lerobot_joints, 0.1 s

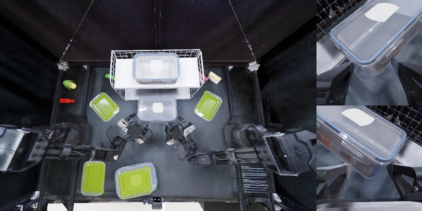R joints 16 16 36 100 -64 -59, 81 -73 74, 81 38 -45, 53 -80 27, 57. L joints -15 13 42 -93 -60 57, 87 79 80, 76 -48 -44, -62 -73 -26, 60. Camera -3 -3 771, 22 0 -97, 0 -100 0
{"right_j1.pos": 15.8, "right_j2.pos": 15.9, "right_j3.pos": 35.7, "right_j4.pos": 100.3, "right_j5.pos": -64.0, "right_j6.pos": -59.4, "right_grip.pos": 96, "left_j1.pos": -15.1, "left_j2.pos": 13.1, "left_j3.pos": 42.1, "left_j4.pos": -93.0, "left_j5.pos": -59.8, "left_j6.pos": 57.1, "left_grip.pos": 100}

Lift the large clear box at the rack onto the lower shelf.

{"right_j1.pos": 12.7, "right_j2.pos": 12.1, "right_j3.pos": 35.6, "right_j4.pos": 94.6, "right_j5.pos": -60.6, "right_j6.pos": -61.8, "right_grip.pos": 93, "left_j1.pos": -11.6, "left_j2.pos": 9.2, "left_j3.pos": 42.3, "left_j4.pos": -87.7, "left_j5.pos": -56.9, "left_j6.pos": 59.5, "left_grip.pos": 99}
